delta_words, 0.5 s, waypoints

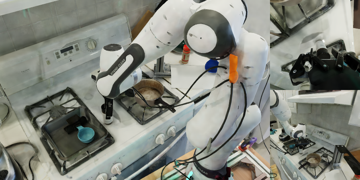R -129 825 731, -13 99 -5, 15 -3 -99, 77. Camera 884, 0 68 73, 100 0 0

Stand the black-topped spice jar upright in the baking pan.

R left 3 down 2 away 1 tipaway 2 cw 1 close 56
